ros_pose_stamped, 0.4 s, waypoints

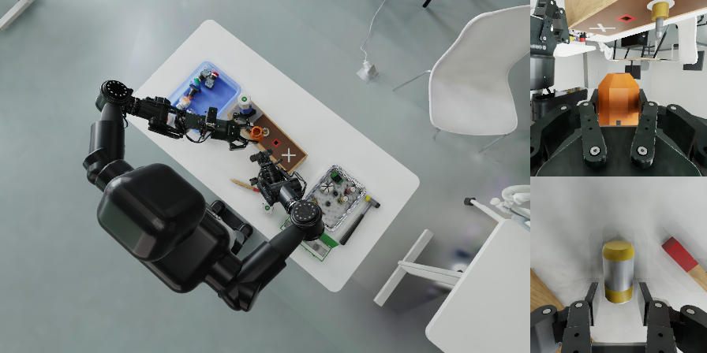R 324 -56 15, 9 15 -98, -87 49 0, 41. L 396 52 188, 57 -79 -24, 81 58 0, 49. Camera 143 -203 1316, 14 11 -98, 65 -76 0
right_pose: {position: {x: 0.3237, y: -0.0561, z: 0.0155}, orientation: {x: -0.502, y: 0.860, z: 0.045, w: 0.077}}
right_gripper: {position: 0.0407}
left_pose: {position: {x: 0.3965, y: 0.0520, z: 0.1876}, orientation: {x: 0.358, y: 0.703, z: -0.282, w: 0.546}}
left_gripper: {position: 0.0493}

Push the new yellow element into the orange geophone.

right_pose: {position: {x: 0.3236, y: -0.0558, z: 0.0155}, orientation: {x: -0.502, y: 0.860, z: 0.045, w: 0.077}}
right_gripper: {position: 0.0000}
left_pose: {position: {x: 0.3964, y: 0.0518, z: 0.1878}, orientation: {x: 0.358, y: 0.703, z: -0.282, w: 0.546}}
left_gripper: {position: 0.0057}
